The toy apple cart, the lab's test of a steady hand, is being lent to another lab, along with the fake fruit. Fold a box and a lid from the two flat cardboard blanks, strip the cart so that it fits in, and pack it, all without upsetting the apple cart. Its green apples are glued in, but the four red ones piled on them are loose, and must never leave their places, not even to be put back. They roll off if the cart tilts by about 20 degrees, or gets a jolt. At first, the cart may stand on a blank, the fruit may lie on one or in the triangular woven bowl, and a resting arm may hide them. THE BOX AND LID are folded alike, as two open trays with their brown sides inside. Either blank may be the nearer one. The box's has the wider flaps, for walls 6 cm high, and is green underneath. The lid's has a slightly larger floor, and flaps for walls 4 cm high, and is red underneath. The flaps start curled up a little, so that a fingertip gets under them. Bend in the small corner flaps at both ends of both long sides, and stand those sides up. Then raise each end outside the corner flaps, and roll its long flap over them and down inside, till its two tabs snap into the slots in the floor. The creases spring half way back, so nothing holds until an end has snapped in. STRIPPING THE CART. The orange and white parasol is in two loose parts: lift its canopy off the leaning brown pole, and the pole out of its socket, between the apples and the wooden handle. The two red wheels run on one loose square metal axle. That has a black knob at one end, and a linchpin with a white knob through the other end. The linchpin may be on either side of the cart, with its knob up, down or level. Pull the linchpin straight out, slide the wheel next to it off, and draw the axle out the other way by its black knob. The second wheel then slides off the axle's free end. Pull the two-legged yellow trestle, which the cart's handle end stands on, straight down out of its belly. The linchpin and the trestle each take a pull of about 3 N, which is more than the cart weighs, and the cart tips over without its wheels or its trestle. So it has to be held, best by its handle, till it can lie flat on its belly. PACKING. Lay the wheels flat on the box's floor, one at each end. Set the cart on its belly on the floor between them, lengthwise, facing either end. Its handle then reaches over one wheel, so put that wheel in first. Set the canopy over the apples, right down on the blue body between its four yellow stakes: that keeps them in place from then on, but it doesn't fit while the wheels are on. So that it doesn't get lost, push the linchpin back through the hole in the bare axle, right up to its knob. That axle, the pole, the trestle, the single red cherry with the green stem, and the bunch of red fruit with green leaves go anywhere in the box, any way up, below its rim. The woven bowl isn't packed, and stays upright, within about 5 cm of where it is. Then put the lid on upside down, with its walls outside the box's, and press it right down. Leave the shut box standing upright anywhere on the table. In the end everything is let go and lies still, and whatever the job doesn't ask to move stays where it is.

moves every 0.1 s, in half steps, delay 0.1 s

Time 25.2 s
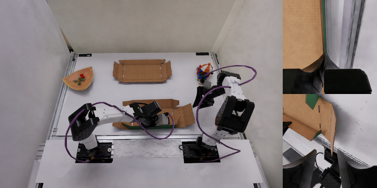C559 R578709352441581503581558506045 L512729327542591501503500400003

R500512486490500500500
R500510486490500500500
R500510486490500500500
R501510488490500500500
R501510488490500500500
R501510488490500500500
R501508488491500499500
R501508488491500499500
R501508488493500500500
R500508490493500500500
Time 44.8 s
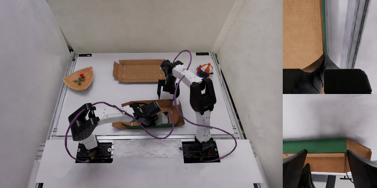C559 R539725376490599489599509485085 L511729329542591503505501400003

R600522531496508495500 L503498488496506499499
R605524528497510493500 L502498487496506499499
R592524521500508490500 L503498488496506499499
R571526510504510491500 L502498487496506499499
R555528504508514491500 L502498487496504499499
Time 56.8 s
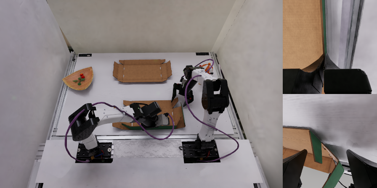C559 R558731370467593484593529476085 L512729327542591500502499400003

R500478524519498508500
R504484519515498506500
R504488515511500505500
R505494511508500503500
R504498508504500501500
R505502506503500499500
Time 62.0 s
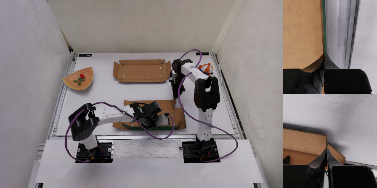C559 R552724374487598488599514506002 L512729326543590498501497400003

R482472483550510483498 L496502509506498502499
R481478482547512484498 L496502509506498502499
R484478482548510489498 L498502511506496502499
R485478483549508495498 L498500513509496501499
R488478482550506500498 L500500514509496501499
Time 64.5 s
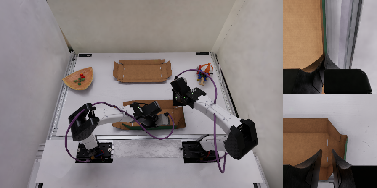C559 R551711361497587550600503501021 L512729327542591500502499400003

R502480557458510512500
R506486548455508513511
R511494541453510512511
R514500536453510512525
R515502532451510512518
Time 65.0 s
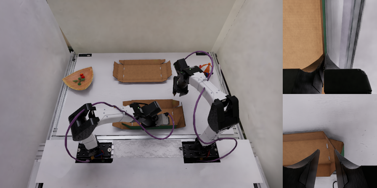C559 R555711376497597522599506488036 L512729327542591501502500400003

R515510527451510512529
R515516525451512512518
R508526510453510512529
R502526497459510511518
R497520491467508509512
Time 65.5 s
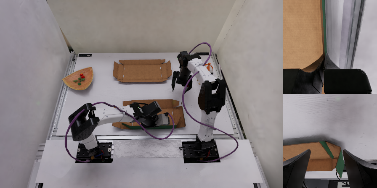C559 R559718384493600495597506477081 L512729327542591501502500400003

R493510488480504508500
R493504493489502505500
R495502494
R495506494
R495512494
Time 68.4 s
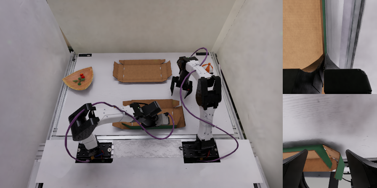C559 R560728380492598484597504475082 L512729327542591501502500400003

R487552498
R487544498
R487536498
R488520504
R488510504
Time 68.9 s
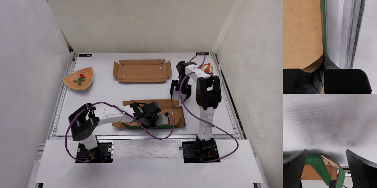C559 R560735379491598485597504474082 L512729327542591501502500400003

R488490489504500508500
R488474475504498515500
R490464462505496525500
R488448465510494536500
R491448470517494546500
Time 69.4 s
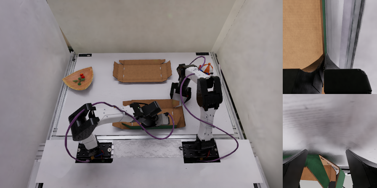C559 R559735374485598485596511475082 L512729327542591501502500400003

R493454468518492551500
R489464456517494546500
R480468450518494541500 L501500506
R474476449518496524500 L501500506
R468482451517498514500 L503500507
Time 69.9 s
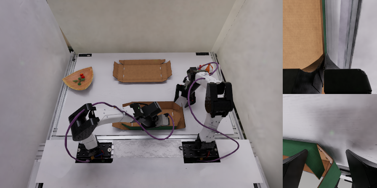C559 R561732366466594493592532476082 L512729326542591499502499400003

R462472474513498499500 L503500507
R457464488507498490500 L504498508
R452468492498496482500 L504498508
R451474491493496478500 L508498510503500495499
R447470488491500474500 L511496512507502493499
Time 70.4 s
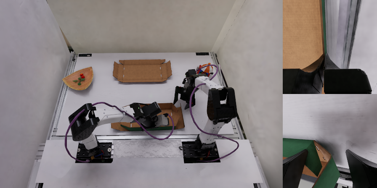C559 R559731364476597499595524480082 L510729325539592498504497400003

R440470486489502473500 L514496515507504493499
R431470484489504470500 L514496515508504491499
R423468482490504472500 L517496514508506491499
R415470486497504483500 L520496513508508488499
R414472488502504494500 L524496511508510488498
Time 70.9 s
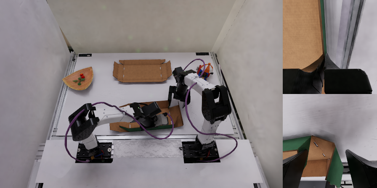C559 R551727363497600495598502482081 L509729326538593500507497400003

R432476493504506498500 L522496510506510487498
R437486493502508508500 L523496509506510487498
R432494493500508517500 L523496509506510487498
R429498490499506523500 L523496509506510487498
R425500490496504527500 L523496509506510487498
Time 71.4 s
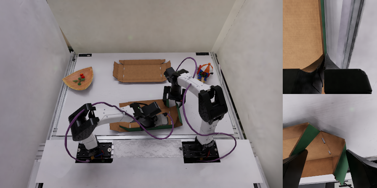C559 R548725362504600498598496483083 L509729326537593500507497400003

R420502489497504529500 L523496509506510487498
R420504489497504529500 L523496509506510487498
R422504490497504529500 L523496509506510487498
R424504492497504529500 L523496509506510487498
R425504490497504529500 L523496509506510487498
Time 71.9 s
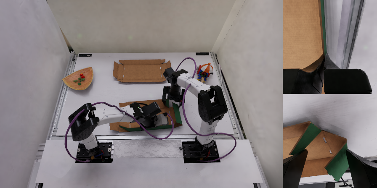C559 R547725362504600498598496483083 L509729326537593500507497400003

R425504490497504529500 L522496510506510487499
R430504489495504525500 L522496510506510487498
R437506486494504523500 L523496509506510487498
R440506486495504521500 L523496509506510487498
R440506486495504521500 L523496509506508487498
R438506484495504521500 L522496510506508487498
R438506484495504521500 L523496509506510487498
R438506484495504521500 L523496509506510487498
R440506486495504521500 L523496509506508487498
R440508486495504521500 L522496510506508487498
R438506484495504521500 L523496509506508487498
R438506484495504521500 L523496509506508487498
R438506484495504521500 L523496509506508487498
R440506486495504521500 L522496510506508487498
R440508486495504521500 L523496509506508487498
R438506484495504521500 L523496509506508487498
R440506486495504521500 L522496510506508487498
R500500500500500500500 L523496509506508487498
L523496509506508487498
L523496509506508487498
R492500497 L523496509506508487498
R491500496 L523496509505508489498
R492500497 L523496509505508489498
R491500499 L515496506504506491498
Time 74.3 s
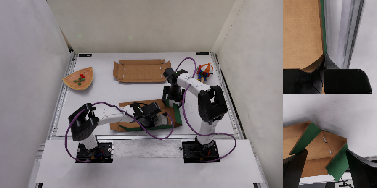C559 R548725362504600498599495484083 L509729326538593500505498400003

R491500499 L504500501499500497498
R491500499 L499500497497498501498
R491500499
R491500499
R491500499
R491500499
R493500500
R494500501
R494500501
R494500501
R494500501
R494500501
R494500501
R494500501
R494500501
R494500501
R494500501
R497500501
R500500500
R502500501500500500500
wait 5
R500500500
hold
R512474508505500503500
R524448514509498504500
R530424513509498504500
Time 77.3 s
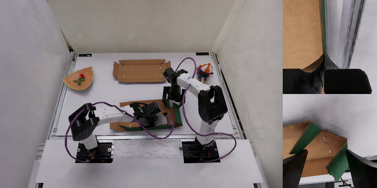C559 R548725362504600497599496484083 L509729326538593500506497400003

R535400509511498502500
R536396515503498502500
R537406513493498500500
R535428526484498499500
R530450537479498495500
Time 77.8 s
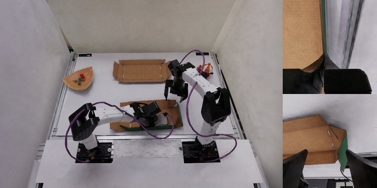C559 R548710368494600502598506482083 L509729326538593499506496400003

R523476547476498496500
R518488551476498496500
R518506544478500497500
R519520540479500498500
R523538516479500498500
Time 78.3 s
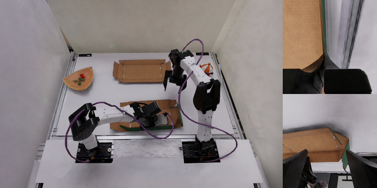C559 R546711382490599493598508480083 L509729326538593499506496400003

R526542501482498498500
R527538492486498495500
R527534492491498496500
R526532494492498494500
R527532496493498493500
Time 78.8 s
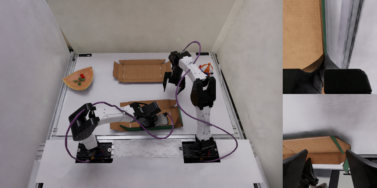C559 R546718382488598485597509478083 L509729326538593499506496400003

R527528496494496491500
R528526495496496492500
R529526493496496492500
R529522493496496492500
R529514496497498491500
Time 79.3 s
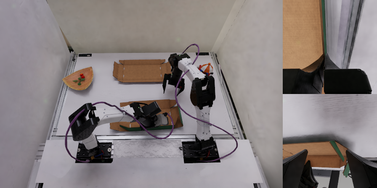C559 R546722382487598484597509478083 L509729326538593499506496400003

R528508497497498491500
R529506493497498491500
R529506493495498489500
R531500490495498487500
R532494488496498485500
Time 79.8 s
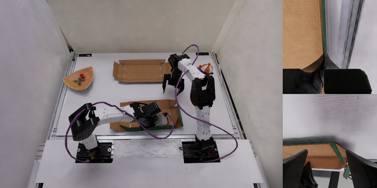C559 R546723383487598485597510478083 L509729326538593499506496400003

R532494488496498485500
R531494490496498485500
R530494489497498486500
R530494489497498486500
R530494489497498486500
R530494489497498486500
R530494489497498486500
R527494489496498488500
R522492489497500491500
R516492491496500495500
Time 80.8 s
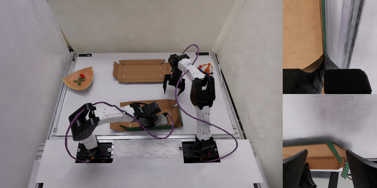C559 R548723382491598485598505479083 L509729326538593499506497400003

R512492493
R511492495
R509494497
R508494498
R508494498
R508494498
R508494498
R508494498
R508494498
R508494498
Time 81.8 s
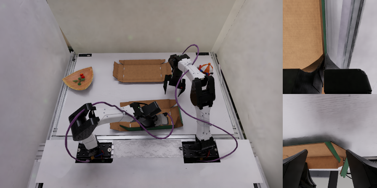C559 R549723381492598484598504479083 L509729326538593499506497400003

R507494500
R504494501
R502494501
R501496503
R501494503
R501496503
R501496503
R501496503
R499496504
R499496504
R499496504
R500506500504500501500
R502518497506500502500
R503534495506500502500
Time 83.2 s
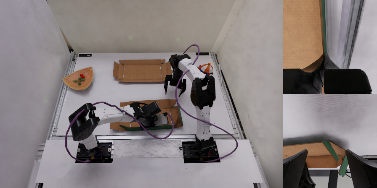C559 R550724380493598482598503478083 L509729326538593499506497400003

R502540497509500501500
R498542506511500502500
R498544511512500503500
R495540511512500503500
R495536511511500502500
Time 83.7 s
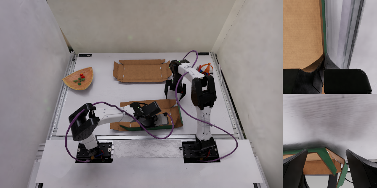C559 R551732377494598480598502478083 L509729326538593499506497400003

R495518497507500507500
R494504484504498512500
R496494478502496518500
R495482479502496526500
R494478474503494531500
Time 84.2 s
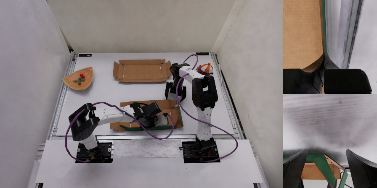C559 R552735375490598482597506478083 L509729326538593499505497400003

R491478470505496532500
R491478460507494536500
R490476454507492536500
R491482453508494534500
R490488457509496530500
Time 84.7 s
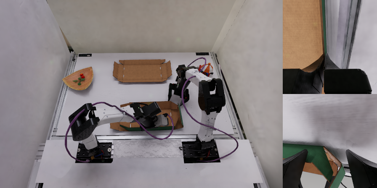C559 R553731368474595485595523479083 L509729325538593498504496400003

R489492463506498526500
R487494472507498522500
R489498478507498514500
R490500479506498509500
R490502479505500503500
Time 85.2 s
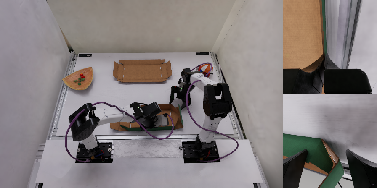C559 R553731363466593490593531480083 L509729325538593498504496400003

R491504477504500501500
R493504478
R493504478
R494504481
R492504480
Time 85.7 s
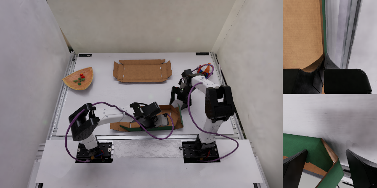C559 R553731363466594494592533480083 L509729325538593498505496400003

R492504480
R492504480494498501500
R491504482493498503500 L499500504
R491504482493498503500
R491504482493496503500
R491504482493496503500
R489504480493496503500
R489504480493496503500
R491504482493496503500
R491504482493496503500
R489504480493496503500
R489504480493496503500
R491504482493496503500
R490504479492496502500
R490504479492496502500
R490504479492496502500
R483494479493498493500
R477484480495500482500
R474482478496502473500
R470478480499502470500
R469482481495502468500
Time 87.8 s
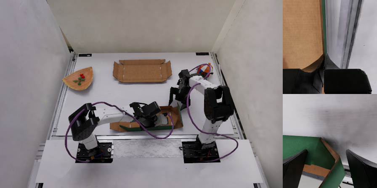C559 R551730361475597494595523481083 L509729326538593498506496400003

R469490481492504466500
R468490483490504464500
R462490477490502464500
R458494476491502474500 L504500498
R455494474491502484500 L504500498
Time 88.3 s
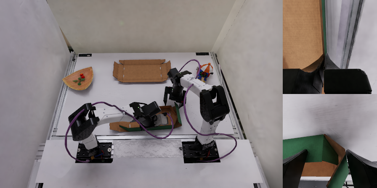C559 R547727362497600497598502482083 L509729326538593498507496400003

R451496476492504494500 L504500498
R448496477492504497500 L504500498
R441502480491502506500 L504500498
R439504480492502512500 L504500498
R441508484492500516500 L504500498
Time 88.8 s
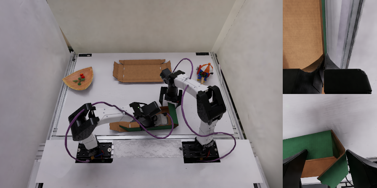C559 R541726361502600499598498482083 L509729326538593498507496400003

R443508488493500517500 L504500498
R442508489492500519500 L504500498
R439508490492500519500 L504500498
R446510490493500517500 L504500498
R452508492494500515500
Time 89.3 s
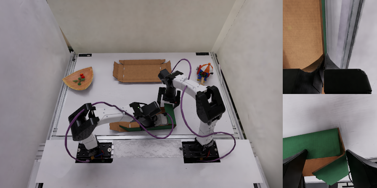C559 R538726360499600498598501482083 L509729326538593499507496400003

R458508494494500513500
R461506493494500513500
R465506491495498511500
R471504490495498511500
R473502489494498508500
R473502489494498508500
R473502489494498508500
R473502489494498508500
R473502489496498509500
R473502489496498509500
R478502490494498508500
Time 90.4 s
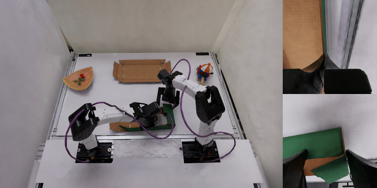C559 R537726360498600498598502482083 L509729326537593499507496400003

R478502490494498508500
R478502490494498508500
R478502490494498508500
R480502491494498508500
R478502490494498508500
R480502491494498508500
R480502491494498508500
R480502491494498508500
R480502491494498508500
R480502491494498508500
R478492493499498523500
R480482494504496541500
R480476494505496557500
R482468495507496568500
R483464496512496568500
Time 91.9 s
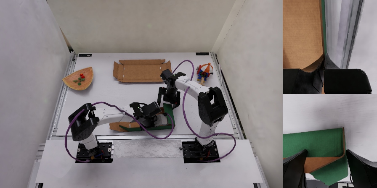C559 R537725359482598499597517483083 L509729326537593499506496400003

R487464498513498567500
R491466496514500565500
R493464500514502565500
R493466500515502566500
R494464501517502564500
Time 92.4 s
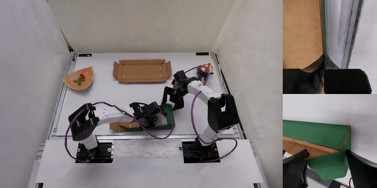C559 R539722358451587504586549483083 L509729326537593499506496400003

R494464501518504566500
R494464501519504564500
R498478496517500546500
R500490493515496527500
R500498490514494515509
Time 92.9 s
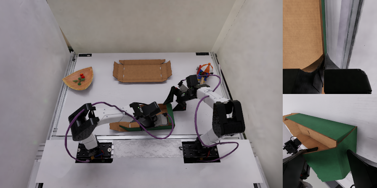C559 R540720358431571512569570483086 L509729326537593499506496400003

R502504487513492509490
R504508483513492506490
R507514483511492505490
R507518478511490502489
R507516478509490501479
